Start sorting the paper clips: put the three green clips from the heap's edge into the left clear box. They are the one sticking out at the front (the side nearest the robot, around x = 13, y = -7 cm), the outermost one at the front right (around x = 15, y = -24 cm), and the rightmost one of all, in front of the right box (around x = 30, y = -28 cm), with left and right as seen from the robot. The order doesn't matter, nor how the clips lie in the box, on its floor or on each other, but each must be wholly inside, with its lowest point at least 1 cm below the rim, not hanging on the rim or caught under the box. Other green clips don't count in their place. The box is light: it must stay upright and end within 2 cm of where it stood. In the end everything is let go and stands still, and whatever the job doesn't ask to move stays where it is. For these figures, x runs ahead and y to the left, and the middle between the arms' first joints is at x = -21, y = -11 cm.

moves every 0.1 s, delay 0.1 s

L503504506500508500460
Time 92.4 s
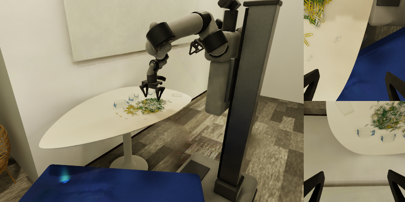C522 R569545582455582534440501420090e662541563 L499596502501600498578498438089e507508427

L503508512500515501460
L505509515500518501460
L503508516501519501463
L503508516501519501479e496498514
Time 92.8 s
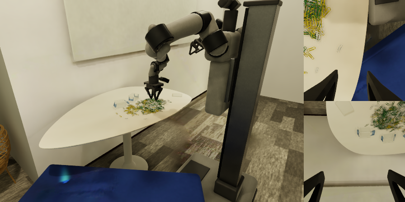C522 R569545582455582534440501420090e662541563 L502600506501600499564498423032e506509429

L503509515500518501493e495498515
L502507518501518502500
L501506520501519502500
L504509515500519501500
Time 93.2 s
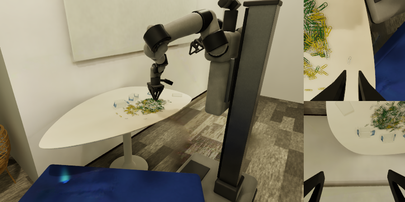C522 R569545582455582534440501420090e662541563 L505603513501600499541499409016e504510434

L504510515500519501500
L504510515500519501500
L505510515500519501500
L506510515500519500500
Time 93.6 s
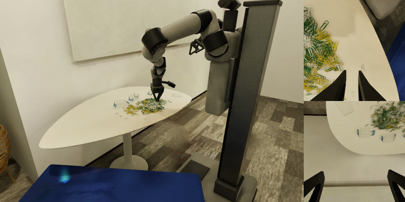C522 R569545582455582534440501420090e662541563 L507607519500600499515499401016e502513440

L505510515500519500500
L504510515500518501500
L505511516500518501500
L505512516500519500500
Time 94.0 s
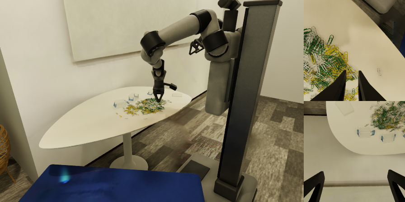C522 R569545582455582534440501420090e662541563 L510611524500600499487499401016e500516445

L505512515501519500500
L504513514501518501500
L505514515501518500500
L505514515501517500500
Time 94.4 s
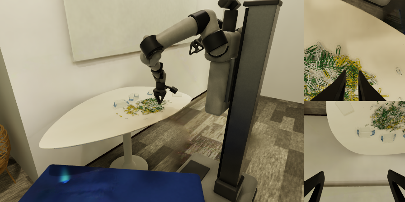C522 R569545582455582534440501420090e662541563 L512616529500600498461498408016e499520452

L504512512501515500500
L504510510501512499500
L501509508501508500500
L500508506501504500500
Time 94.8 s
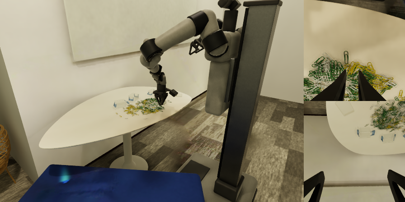C522 R569545582455582534440501420090e662541563 L514621533500600498444498417016e499523458

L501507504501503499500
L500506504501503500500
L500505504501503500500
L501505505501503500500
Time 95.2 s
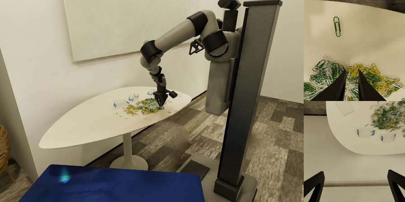C522 R569545582455582534440501420090e662541563 L514623534500600498440498420016e499525460

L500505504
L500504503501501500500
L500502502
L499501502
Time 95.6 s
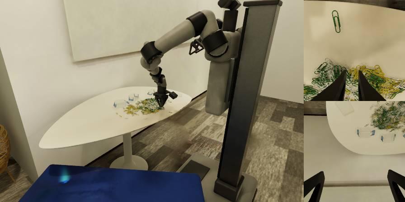C522 R569545582455582534440501420090e662541563 L515624535499600499438498422016e499526461

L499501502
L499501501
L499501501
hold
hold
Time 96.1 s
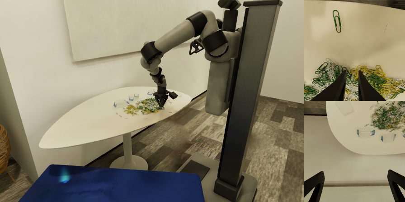C522 R569545582455582534440501420090e662541563 L515624535499600499438499422016e499526461

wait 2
L511502496500498500500
L523504492500495500500
L531505488500493499500
L526506486499493500500
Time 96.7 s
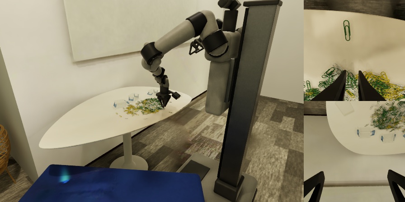C522 R569545582455582534440501420090e662541563 L521625535500600501441501419016e500527460

L517504489499494501500
L514505492499496501500
L511507493499497500500
L508506494498497500500
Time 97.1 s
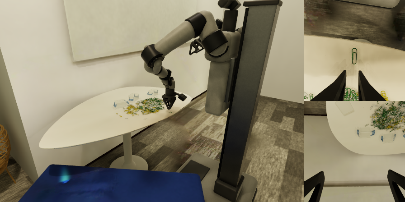C522 R569545582455582534440501420090e662541563 L528627532500600501447501415016e500529458

L504506496
L502507497
L502508497
L501507498
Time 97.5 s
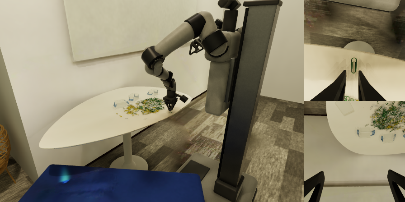C522 R569545582455582534440501420090e662541563 L530629530501600500448500414016e500531458

L501506499
L502504499
L501505499
L500505499
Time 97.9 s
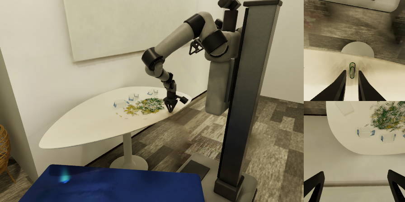C522 R569545582455582534440501420090e662541563 L530631530500600500448500414016e501532458

L501505500
L501502500
L501501500
hold
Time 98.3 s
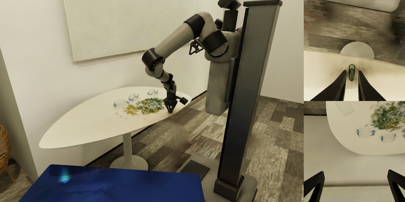C522 R569545582455582534440501420090e662541563 L530632530500600499448500414016e501533459

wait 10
L501502500
L501503500
L501503500
L501503499
L501503499
L502503500
L502503500
L501503500
L501503500
L501503500
L502503500
L501503499
L501503500
L501503500
L501503499
L501502500
L501501500
L501501499500499500492
L501501500500499500492
L501502499
L502501500
L502501500
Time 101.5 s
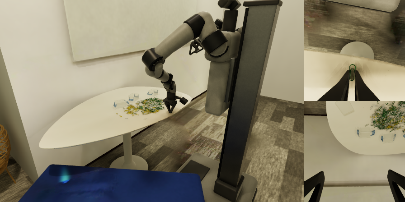C522 R569545582455582534440501420090e662541563 L530632530500600499449500414008e501533458

L502501500
L502497500
L502492500
L501483499
L499475499
L495483498
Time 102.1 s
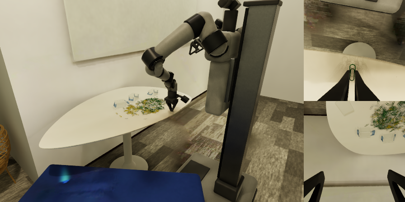C522 R569545582455582534440501420090e662541563 L532628531502600501448501414007e501532458

L495493498
L497498497
L497499497
L496499497
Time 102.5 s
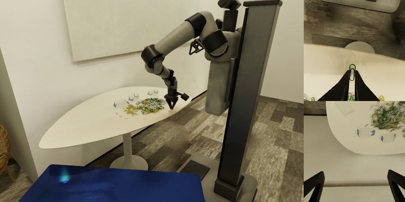C522 R569545582455582534440501420090e662541563 L532626530501600501448501415007e500529457

L497499498
L498499499
hold
hold
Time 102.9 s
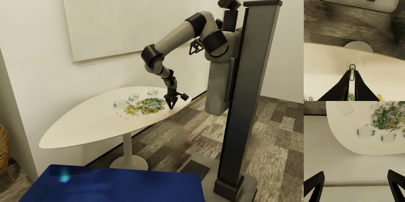C522 R569545582455582534440501420090e662541563 L531626530500600500449500414007e500529457

hold
L488489503502496500500
L476478507503493500500
L465476511505489501500
L466482510505489501500
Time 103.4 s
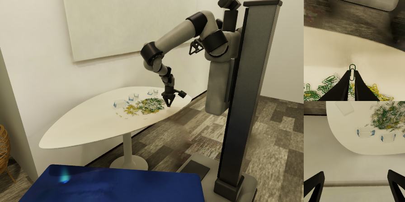C522 R569545582455582534440501420090e662541563 L524620531500600502455502411007e500526455

L473487508505490500500
L472491509505490500500
L466493511506488500500
L466495510505489501500
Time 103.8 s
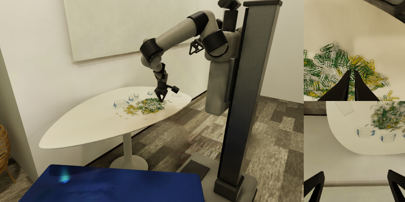C522 R569545582455582534440501420090e662541563 L513615535499600508469507405007e499522452

L467499509504489501500
L468500511505489500500
L465502511506488500500
L482503506504493500500
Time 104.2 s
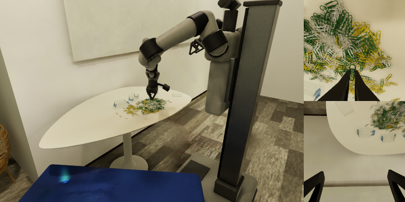C522 R569545582455582534440501420090e662541563 L497613539495599514484513402007e499522451

L483504506503493500500
L476502511504491500500
L465502513505488501500
L480502508504493501500
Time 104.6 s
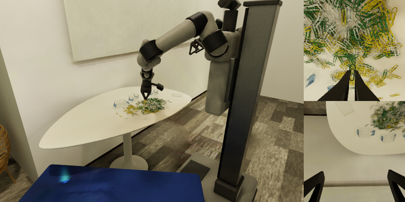C522 R569545582455582534440501420090e662541563 L486613542491598517497517401007e499524452

L484504508503494500500
L477504510504492501500
L466503512505488502500
L481502508504493501500
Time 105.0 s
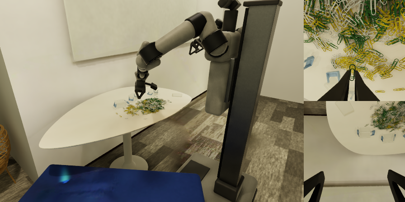C522 R569545582455582534440501420090e662541563 L475613546487597520509521403007e498526454

L483504509503494501500
L476505511504492501500
L466504512505489502500
L481503508503493502500
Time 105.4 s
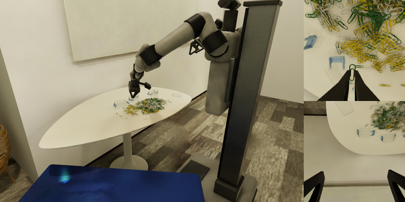C522 R569545582455582534440501420090e662541563 L464613549482596522520526405007e498529458

L483505509503494502500
L479505512504493502500
L474505510503492502500
L480505508502494502500
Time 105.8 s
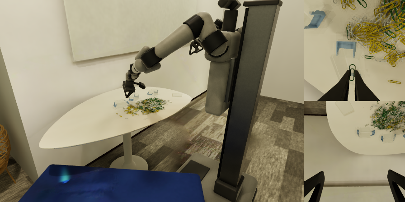C522 R569545582455582534440501420090e662541563 L454614552477594524530530409007e499532462

L491504506502497502500
L494504507502498501500
L491505505502497501500
L490504505502497502500
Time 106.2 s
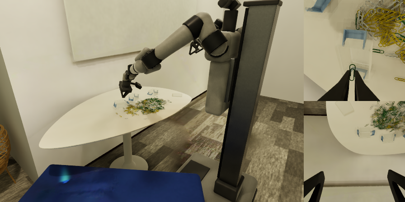C522 R569545582455582534440501420090e662541563 L449614554473593523535532412007e499534466

L494504504501498501500
L495504504501498501500
L495503503
L496503503501499501500
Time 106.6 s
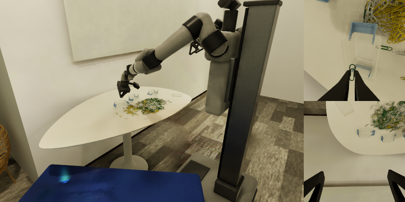C522 R569545582455582534440501420090e662541563 L445615555471593523538534414007e500535468

L496503503
L496503504501499501500
L497503503
L500503503
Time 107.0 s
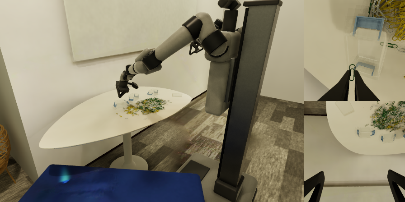C522 R569545582455582534440501420090e662541563 L443615555470593523540534415007e500535470

L501503502
L500503501
L501503501
L501503501
L501502501
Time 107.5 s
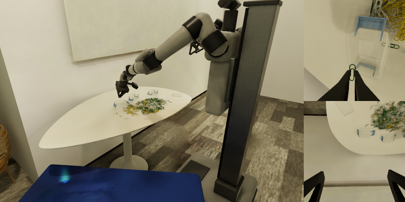C522 R569545582455582534440501420090e662541563 L443615555469592523540535415007e500535470

hold
hold
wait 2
L501511500
L502520500
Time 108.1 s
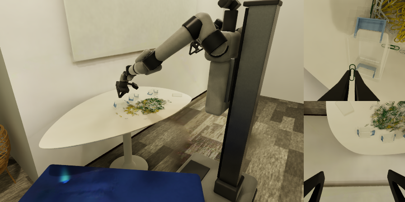C522 R569545582455582534440501420090e662541563 L443616556469592524539535415007e500536471

L505526499
L506524501
L503512502501500500510
L502503502501500500510
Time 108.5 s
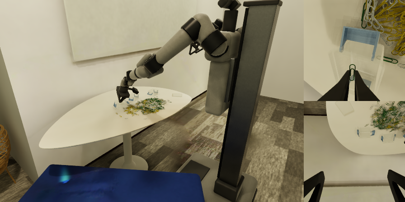C522 R569545582455582534440501420090e662541563 L444624555469592523540535415009e502540473

L500499501500500500507
hold
hold
hold
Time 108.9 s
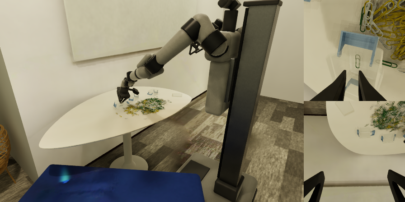C522 R569545582455582534440501420090e662541563 L444625555469592524540535415017e502541473

L500495500
L500492500
L500487500
L498484497
L502479497499501499500
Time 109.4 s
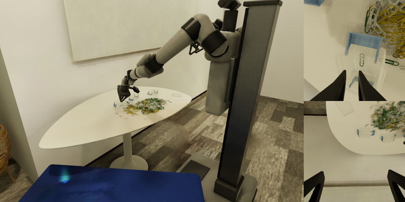C522 R569545582455582534440501420090e662541563 L445622557470592525539536415017e501539472

L507475499498503498500
L518481502497506498500
L528489505497508497500
L527496504497507497500
